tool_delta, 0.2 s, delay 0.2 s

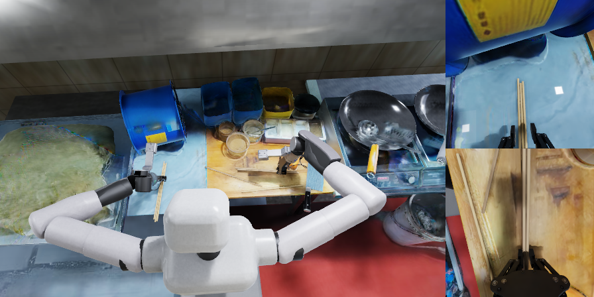R 245 1166 550, -17 98 2, 8 -1 100, 11. L -321 1158 512, 2 91 42, 100 0 -4, 29. Camera 1193, -2 87 50, 100 2 0

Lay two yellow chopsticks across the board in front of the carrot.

R482500501500500498493 L500500500500500500499
